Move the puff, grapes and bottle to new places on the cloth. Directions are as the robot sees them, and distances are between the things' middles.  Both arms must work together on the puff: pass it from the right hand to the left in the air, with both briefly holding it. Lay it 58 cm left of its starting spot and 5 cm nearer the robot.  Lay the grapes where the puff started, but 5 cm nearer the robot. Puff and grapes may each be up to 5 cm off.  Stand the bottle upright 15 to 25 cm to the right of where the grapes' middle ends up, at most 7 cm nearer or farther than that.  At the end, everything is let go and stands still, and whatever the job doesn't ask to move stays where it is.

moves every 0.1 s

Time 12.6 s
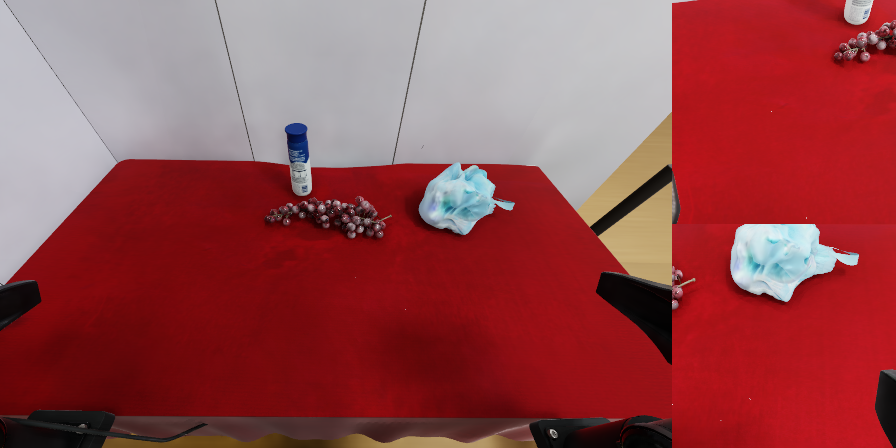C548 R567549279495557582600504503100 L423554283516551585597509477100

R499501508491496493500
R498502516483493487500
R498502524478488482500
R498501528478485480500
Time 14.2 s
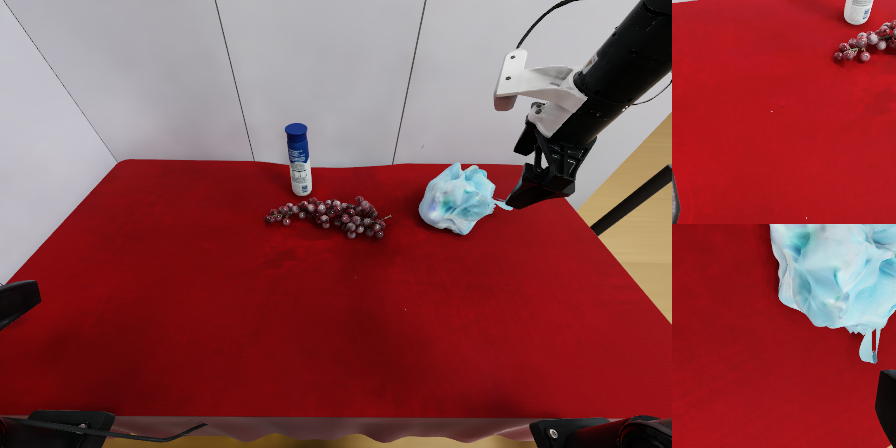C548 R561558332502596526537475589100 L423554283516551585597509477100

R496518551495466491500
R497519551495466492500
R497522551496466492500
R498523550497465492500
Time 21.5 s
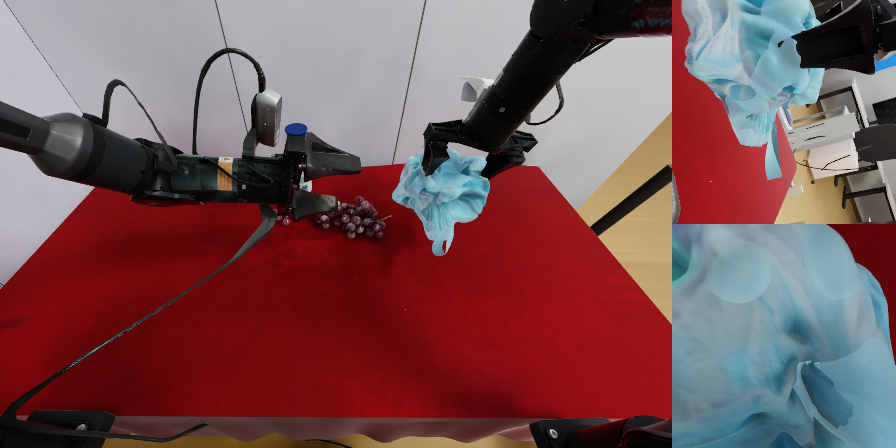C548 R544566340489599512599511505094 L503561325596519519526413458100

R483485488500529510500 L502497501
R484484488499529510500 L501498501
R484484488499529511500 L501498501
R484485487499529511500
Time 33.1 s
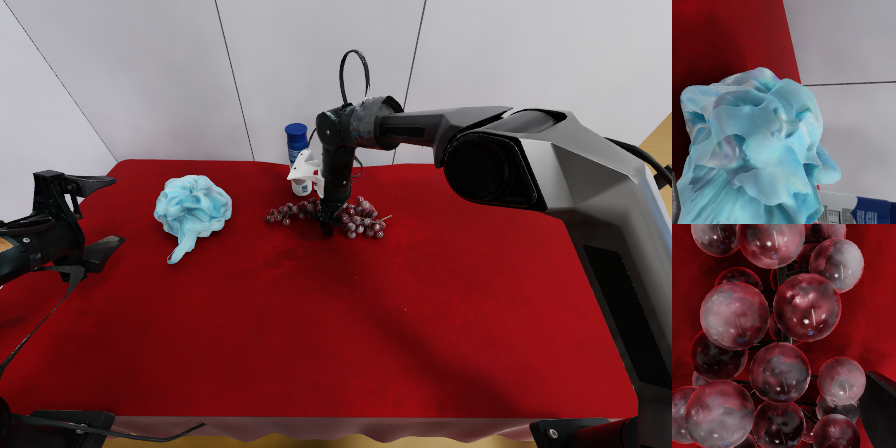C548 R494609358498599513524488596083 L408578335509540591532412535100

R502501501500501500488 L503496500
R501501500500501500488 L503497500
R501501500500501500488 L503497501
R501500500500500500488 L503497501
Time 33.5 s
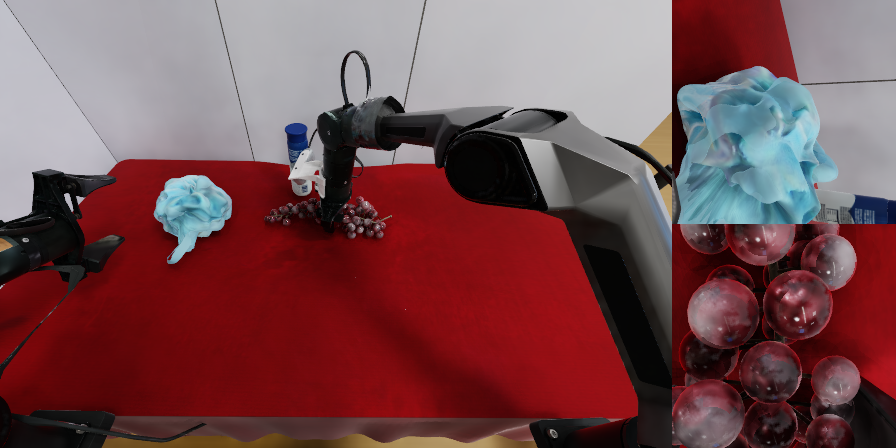C548 R494609358498599513524488596065 L408577335510540591532412535100

R501500500500500500488 L502498501
R500500500500500500488
R500500499499500500488
R500500499499500500488
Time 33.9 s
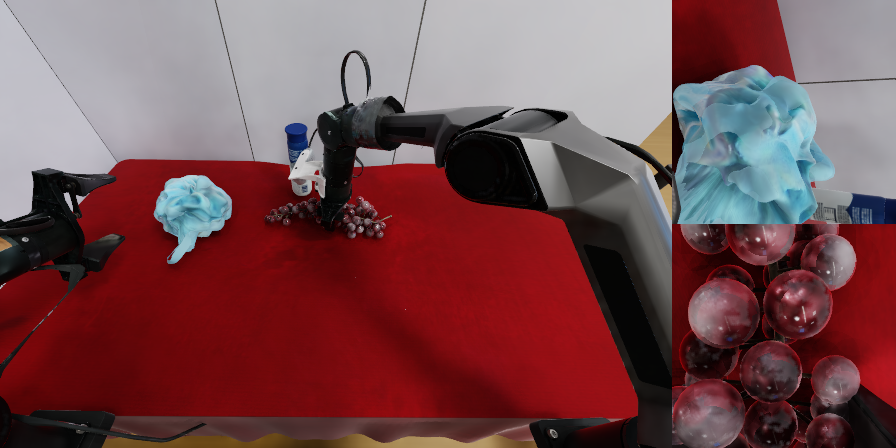C548 R494609358498599513524488596059 L408577335510539592532412534100

R500500499500500500488
R500500499500500500494
R501483500500501501494
R503465500501501501494
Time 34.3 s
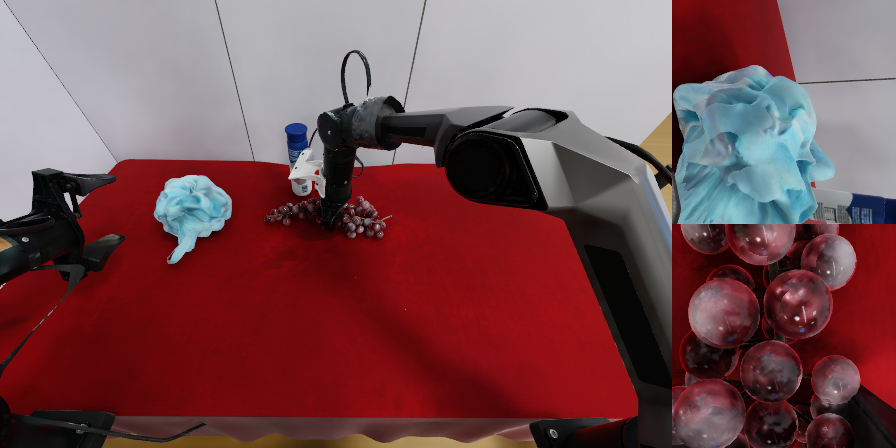C548 R495608358498599513525488596058 L408577335510539592532412534100

R515456500501505501504
R526451501501508501500
R546464501500515500500
R561478500499520499500
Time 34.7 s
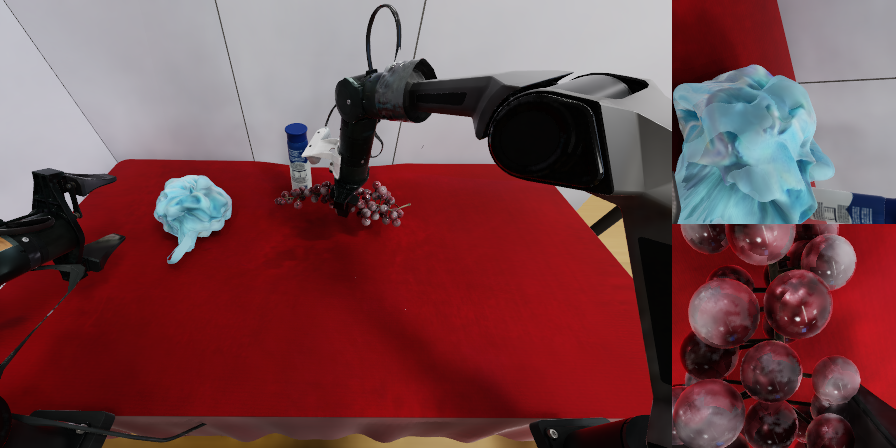C548 R505597357500599512534489593058 L408577335510539592532412534100

R571489497498524499500
R573493499500525500500
R572492499502526500500
R571492500503526500500
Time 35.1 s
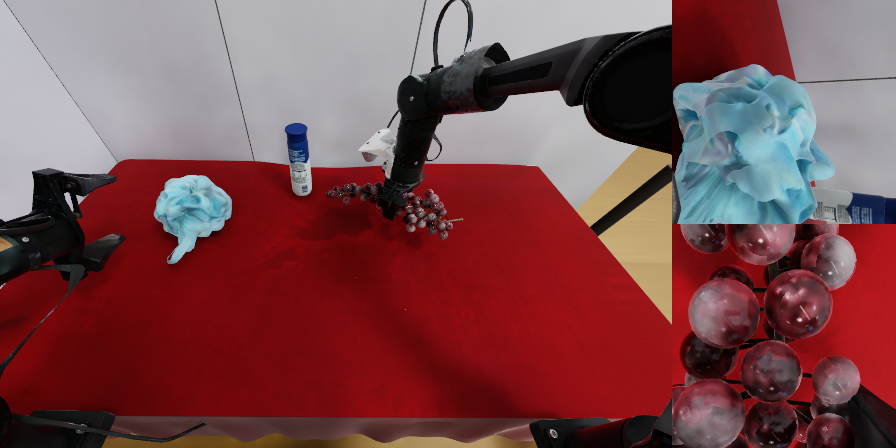C548 R531596354505600507560492580058 L409577335510539592532412534100

R571492499504527501500
R571492497505528501500
R569494496505528500500
R566495496505527500500
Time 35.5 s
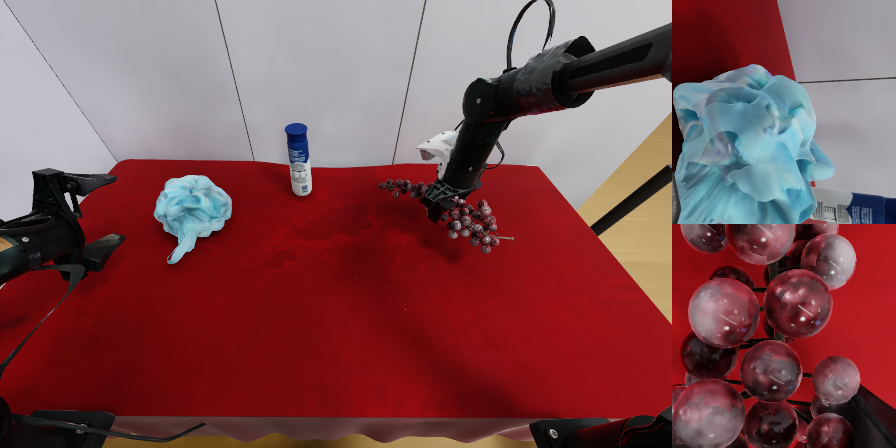C548 R555596350508600506582490556058 L409577335510539592532412534100

R553505497505522500500
R543515498505518500500
R524525502505510500500
R510529504504504500500
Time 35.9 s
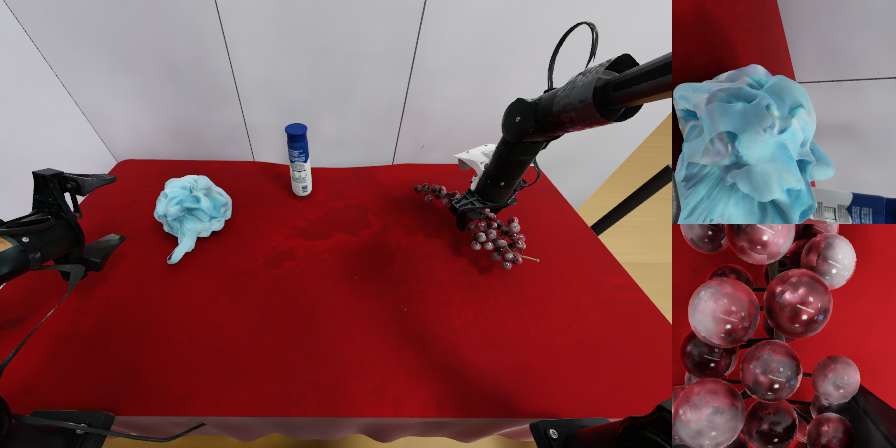C548 R569602348509599507592489538058 L409577335510539592532412534100

R501526505503501500500
R499522505
R499511505
R499504505
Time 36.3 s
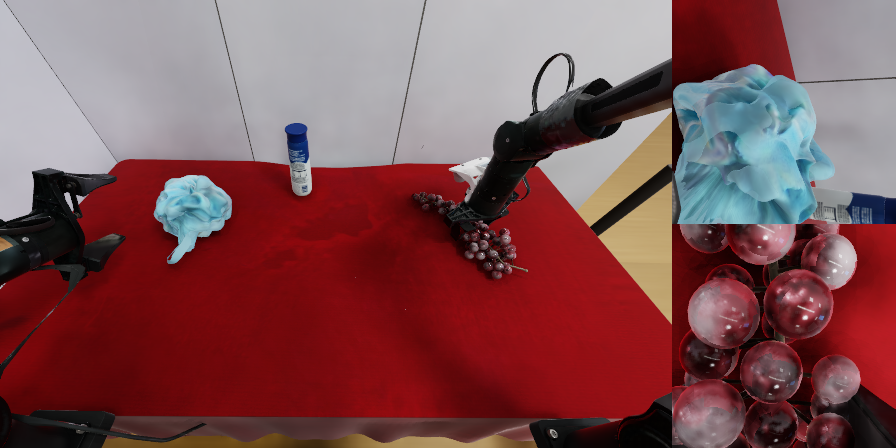C548 R569609348509599508592489538058 L409577335510539592532412534100

R499501503
R499500503
R499500503
R499501503
R500501503
R500500502
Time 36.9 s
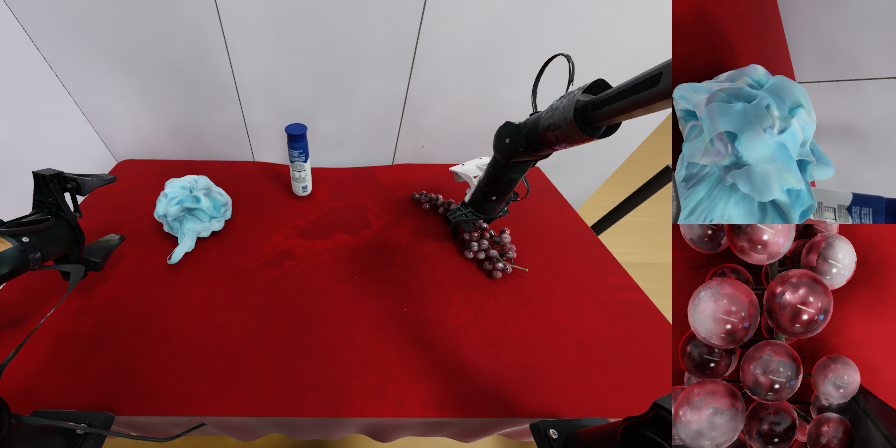C548 R569609348510599509592488537058 L409577335510539592532412534100

hold
hold
hold
hold
R500500500500500500540
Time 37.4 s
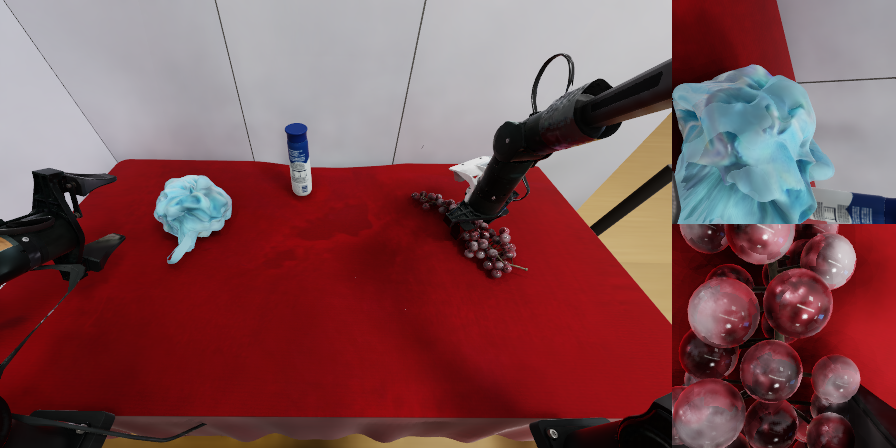C548 R569609349510599509592488537065 L408577335510539592532412534100

R500500500500500500540
R500500499500500500529
R500500499500500500509
hold
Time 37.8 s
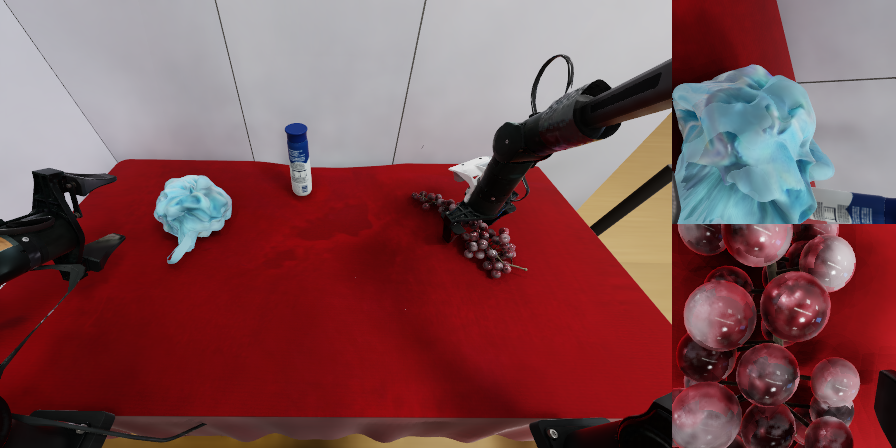C548 R569609349509599510592488537099 L408577335510539592532412534100

hold
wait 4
R500480500502500500500
R500460501505500500500
R496446502508499500500
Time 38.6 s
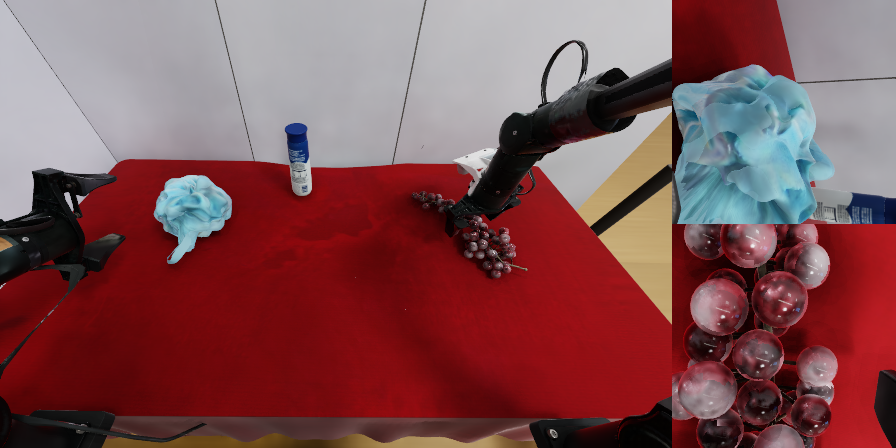C548 R569602350510599514592486537099 L408577335510539592532412534100

R492442502510498501500
R470455506515495504500
R451467512519493507500
R432479517523491510500
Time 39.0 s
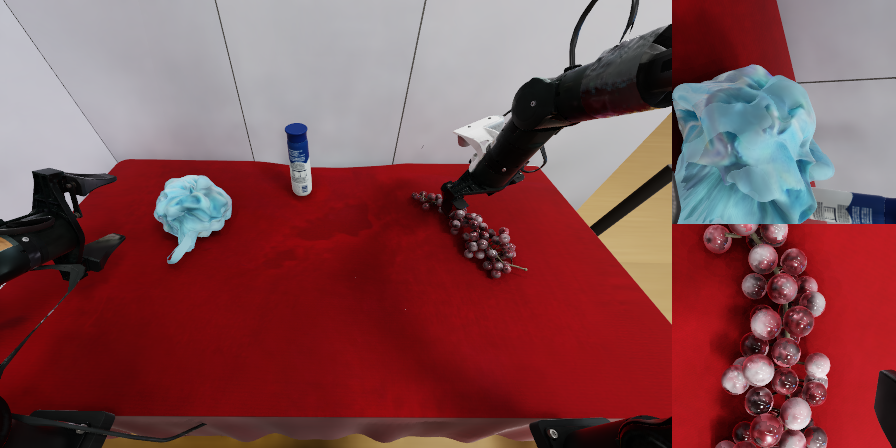C548 R560589352506595531590482540099 L408577335510539592532412534100

R423483522526491513500
R419484523526491516500
R418482522525492518500
R418481521524493520500
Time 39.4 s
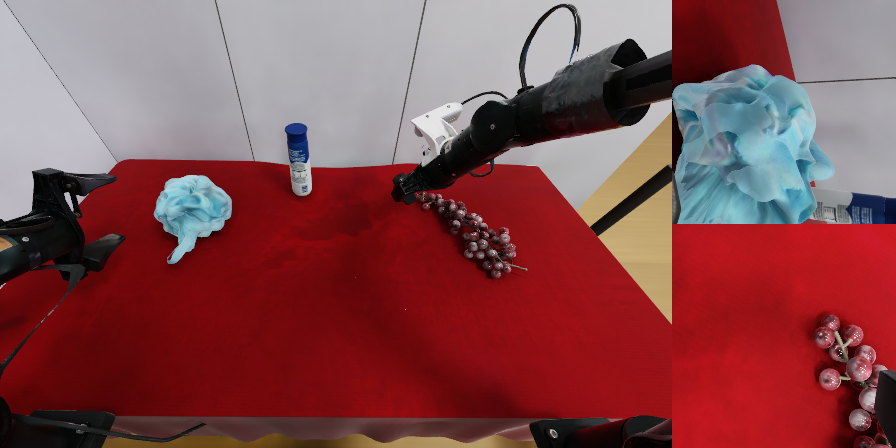C548 R535584358487582556587483546099 L408577335510539592532412534100

R418483519522493521500
R418484516521494522500
R418484514520494523500
R418481513520494524500
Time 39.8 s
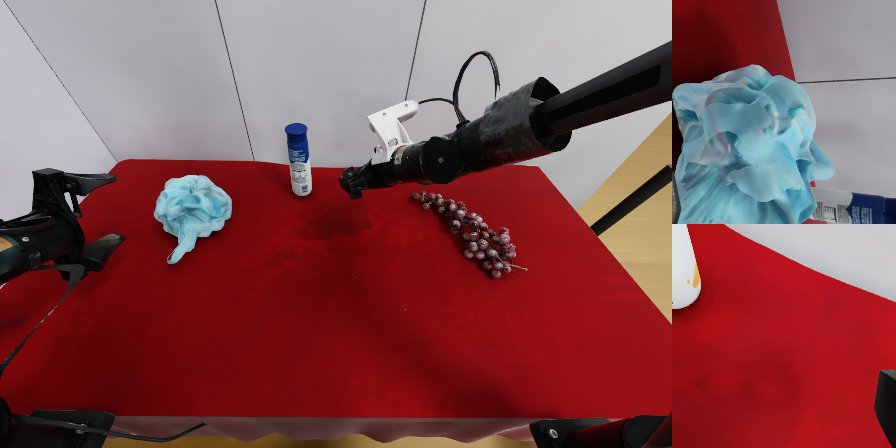C548 R509582363466561571586490550099 L408577335510539592532412534100

R418478513520494525500
R445480510514497518500
R472484507508499511500
R491490505504501506500
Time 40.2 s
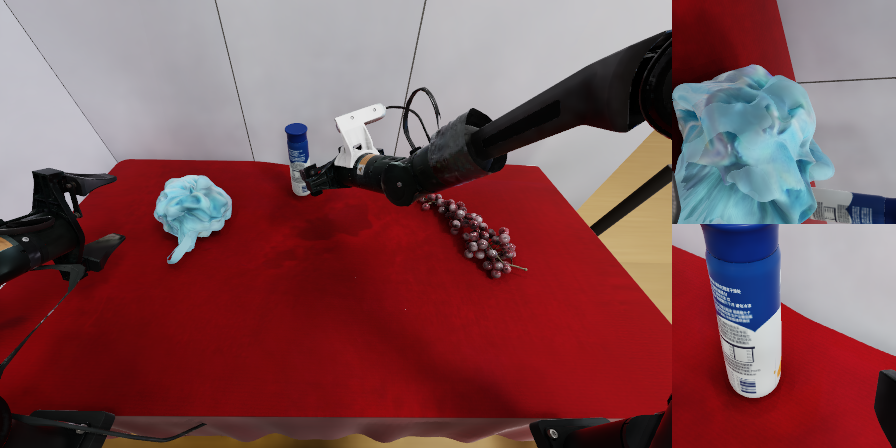C548 R493579365454544577585496553099 L408577335510539592532412534100

R497493505502501504500
R497494505501501503500
R498495504
R498496503
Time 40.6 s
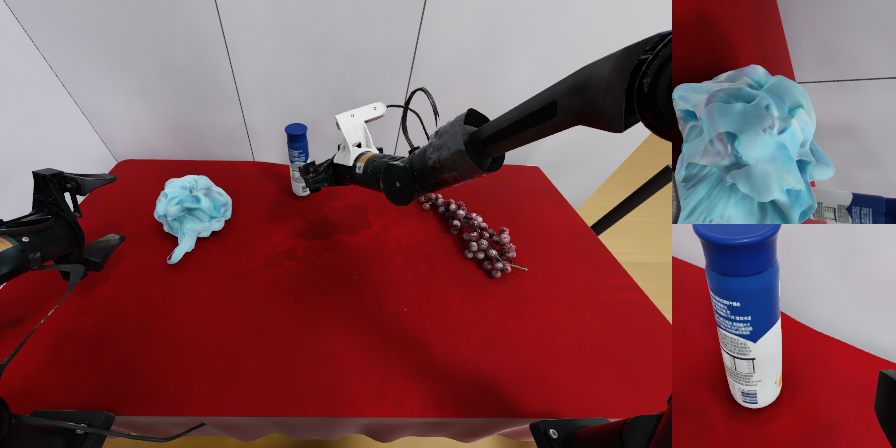C548 R492578366453543577585498553099 L408577335510539592532412534100

R499497502
R499498501
hold
hold
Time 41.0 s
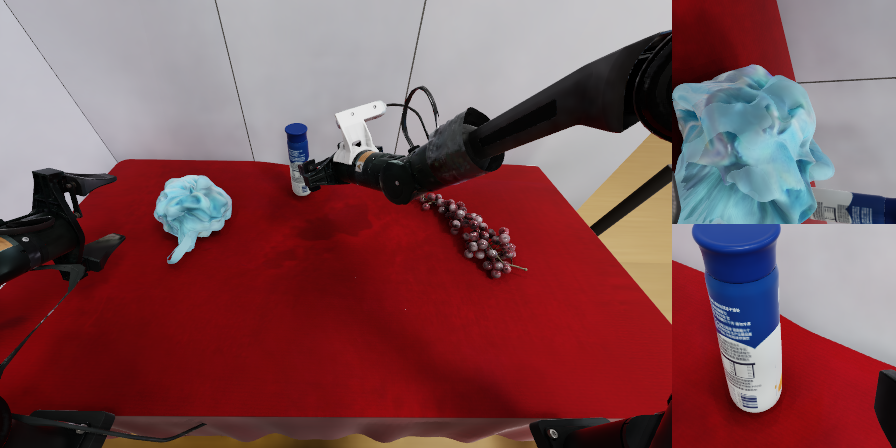C548 R492578366453542578585498552099 L408577335510539592532412534100

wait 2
R489506510
R479513520500499500500
R473517525
R473520525
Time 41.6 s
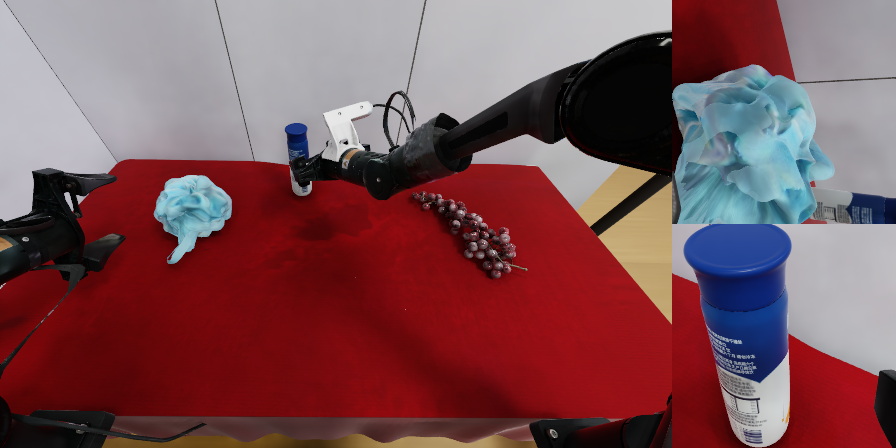C548 R486581374452540578585499552099 L408577335510539592532412534100

R476520523
R479518522
R484516518
R487514515
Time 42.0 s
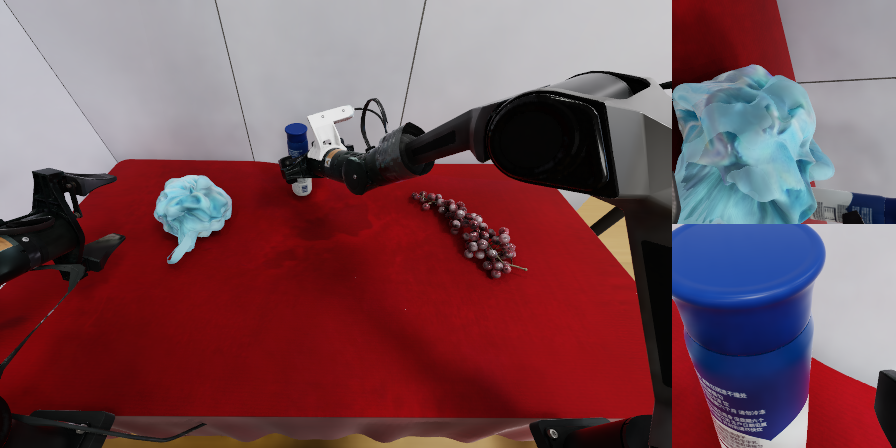C548 R479586382452541578585499552099 L408577335510539592532412534100

R490511511
R492509509
R495506504499499498494
R498504501499499498494
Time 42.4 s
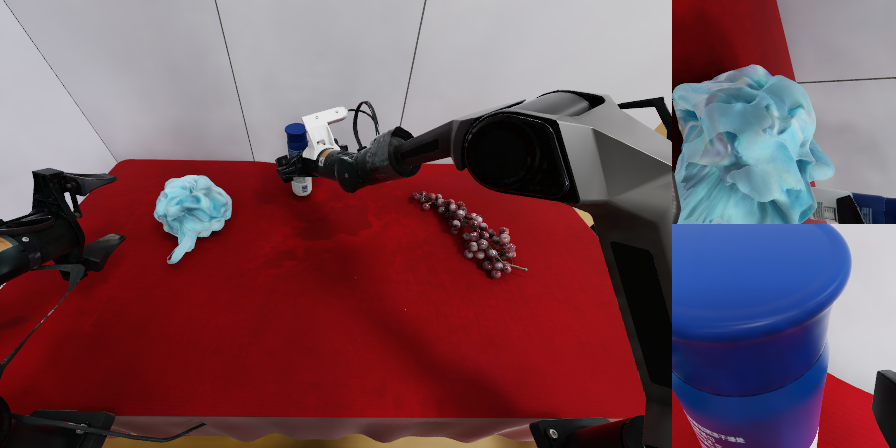C548 R477588385452541578585500552096 L408577335510539592532412534100

R499503499499499498488
R500503498499499498488
R500503498499499498488
R500503498499499498488
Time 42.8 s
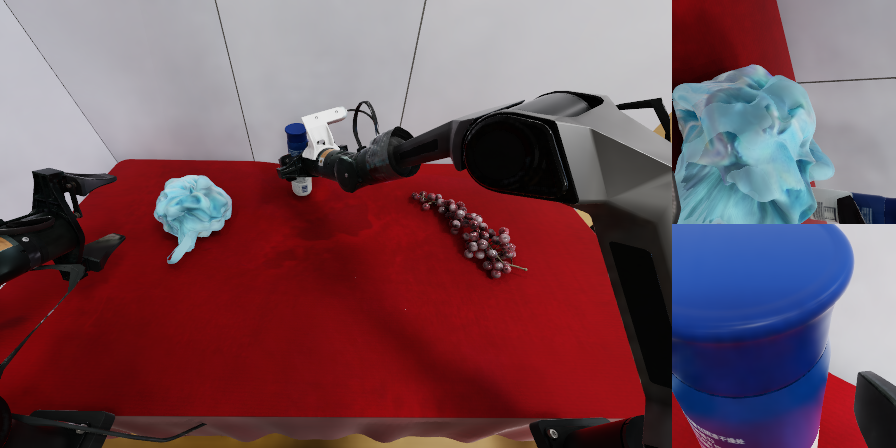C548 R477588385452542577585499553078 L408577335510539592532412534100

R500502498500499498488
R500501499500499499488
R500500499500500499488
R500500500500500500488
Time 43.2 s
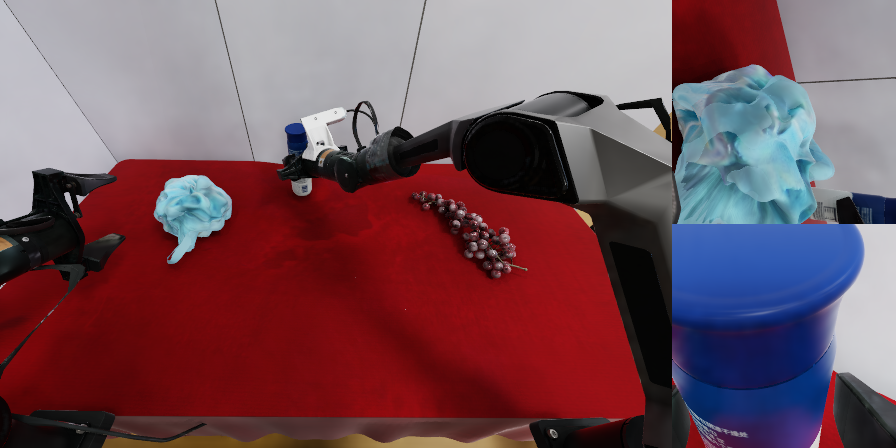C548 R477589385452542577585498553060 L408577335510539592532412534100

R500500500500500500488
R500499500500500500488
R500499500500500500488
R500499500500500500488
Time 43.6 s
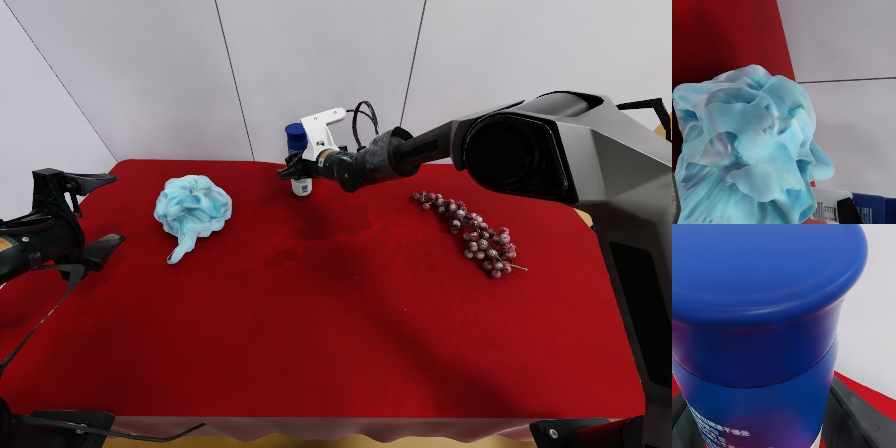C548 R477589385452543577585498553047 L408577335510539592532412534100

R500499500500500500488
R500499500500500500494
R500499500500500500494
R500499500500500500494
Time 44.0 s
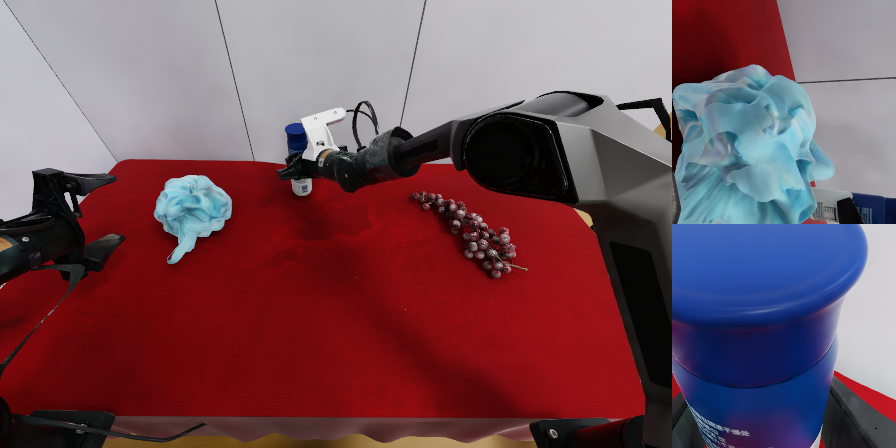C548 R477589385452543577585498553047 L408577335510539592532412534100

R500500500500500500504
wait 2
R510483496
R519466492499502500500
R529453490500503500500
R534440494503505502500
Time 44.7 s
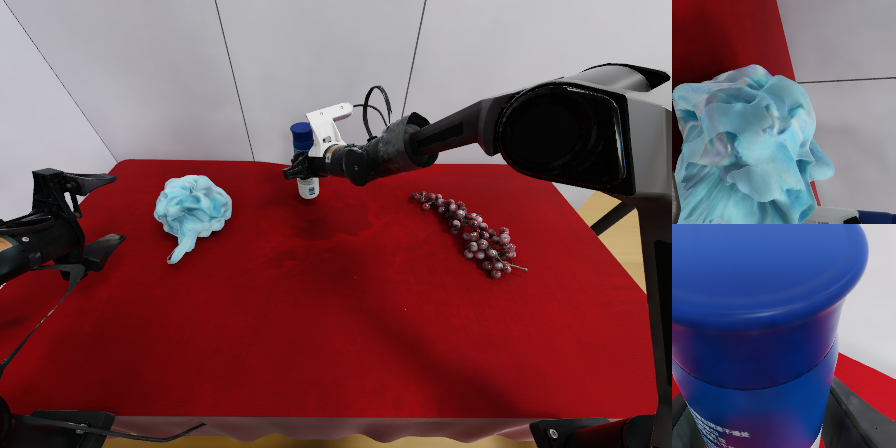C548 R482584379454549574585498553047 L408577335510539592532412534100

R541439498505506504500
R548444499506507504500
R562457499505510503500
R571467498504512502500
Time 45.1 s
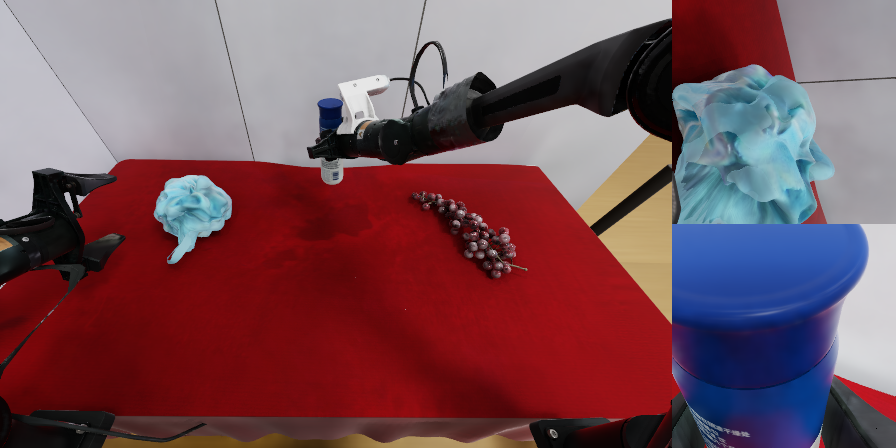C548 R498572376460549578589498546047 L408577335510539592532412534100

R579475500505514503500
R582478502506515503500
R583479502507517504500
R582479501508517503500
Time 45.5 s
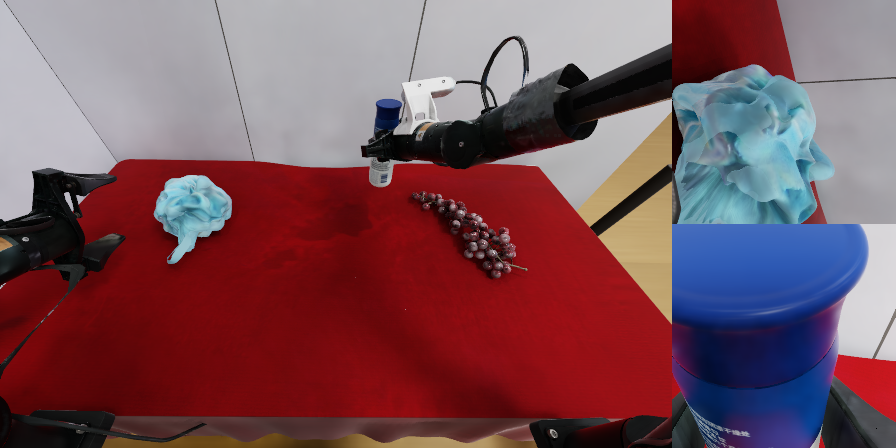C548 R525571373475550583595498530047 L408577335510539592532412534100

R582479499508518503500
R582480498508518502500
R583481495508519502500
R583482493508520502500
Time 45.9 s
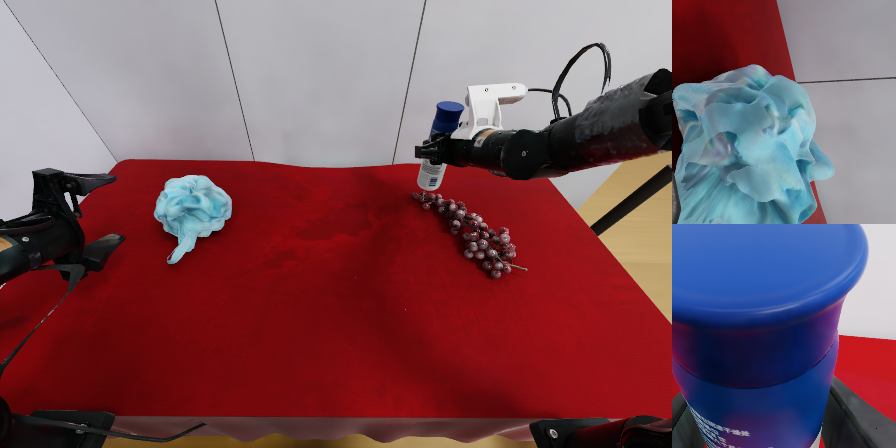C548 R552570368492549587599497510047 L408577335510539592532412534100

R582483489507520502500
R582484487507521501500
R582485485507521501500
R581485483508521500500
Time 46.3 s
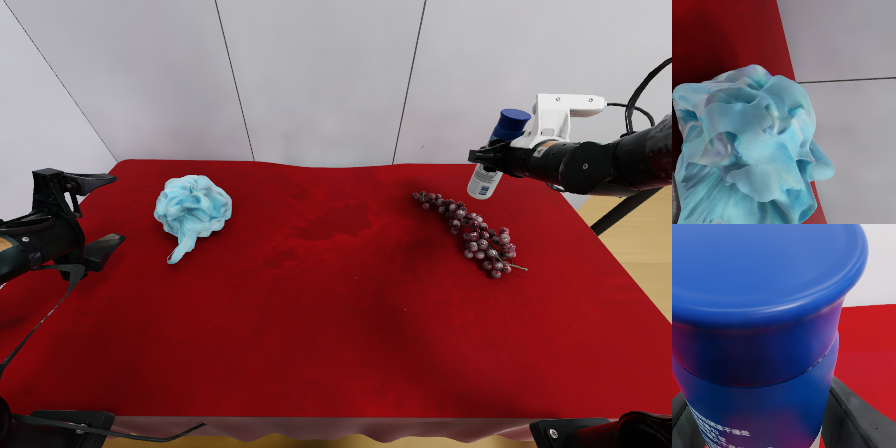C548 R578571361513549586599498487047 L408577335510539592532412534100

R582485482508522500500
R582485482508522499500
R576488484507521498500
R570490484507519498500
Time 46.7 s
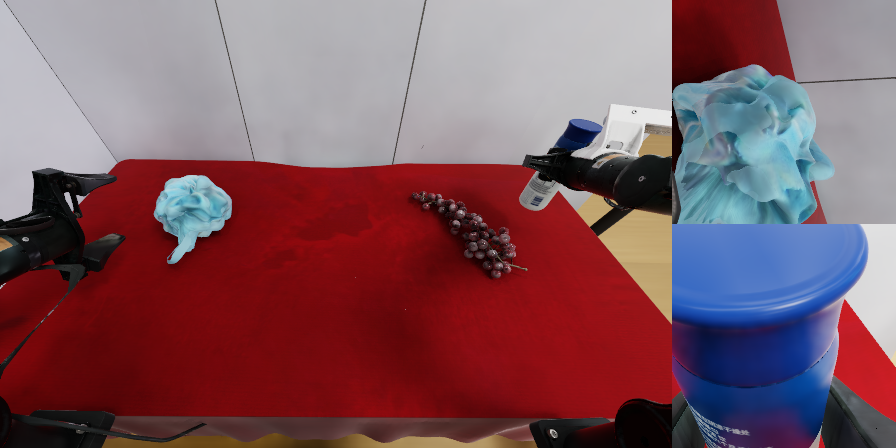C548 R603571353533548581593498463047 L408577335510539592532412534100

R558501487507516498500
R550512489507513498500
R532527494506508498500
R519534498505505498500
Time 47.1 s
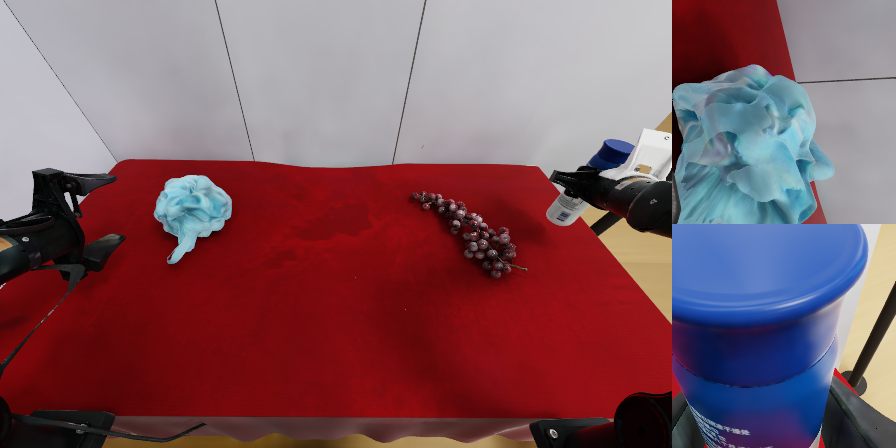C548 R616580348544547576587498451047 L408577335510539592532412534100

R508530501505502497500
R505523502506501497500
R505512503506501497500
R505506504506501497500
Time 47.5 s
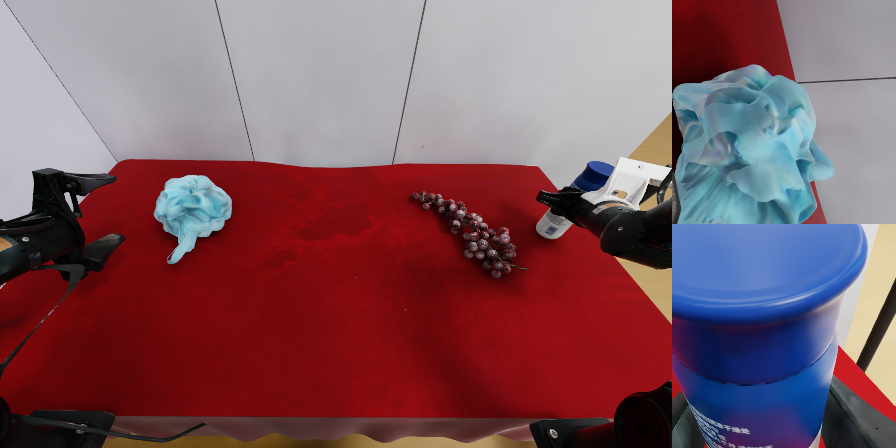C548 R617589349545544578587498450047 L409577335510539592532412534100

R504505501504501498500
R503504500
R503504498
R502504498
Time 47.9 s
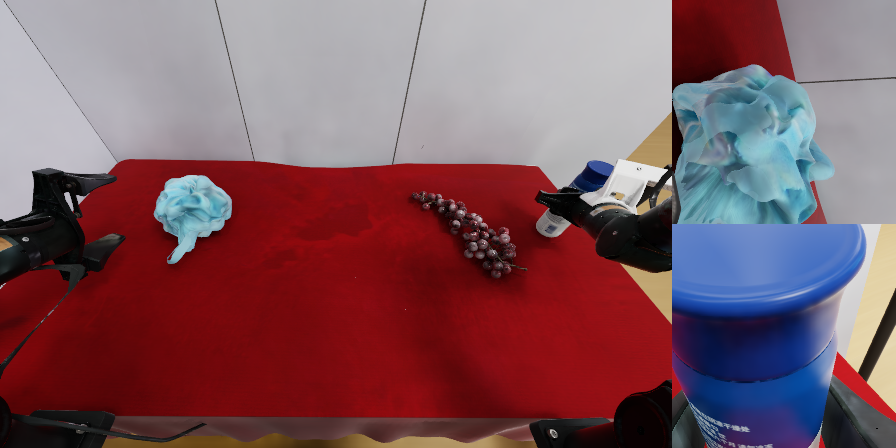C548 R617589349546541579587498450047 L409577335510539592532412534100

R502504498
R502504498
R502504498
R502504497
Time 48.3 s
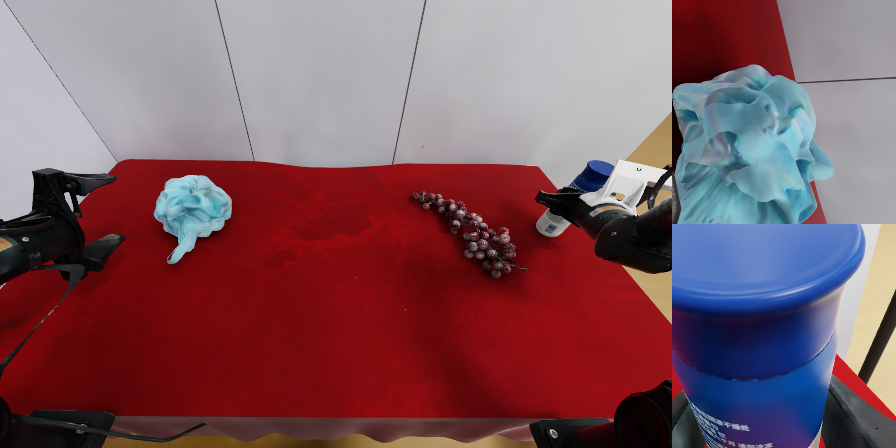C548 R618589349546540579587498450047 L409577335510539592532412534100

R501504497
R501504497
R501504498
R501503498
R501503498
R501503498
R501503498
R501503498
R501503498
R501503498
R501503498
R501503498
R501502498
R501502499
R500502499
R500502499
R500502499
R500502499
R500502499
R500502499
R500502499
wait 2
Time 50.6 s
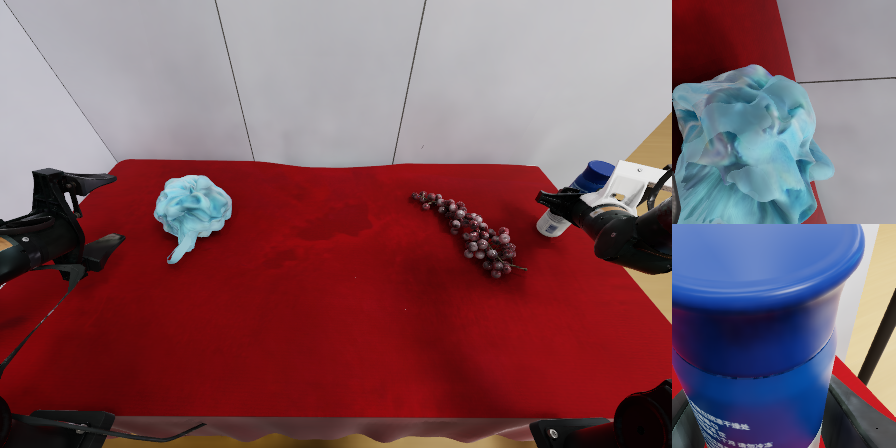C548 R618589349547540579586499450047 L409577335510539592532412534100

R500501499499500500540
R500501499499500500540
R498494503502499500540
R497483511507498499521
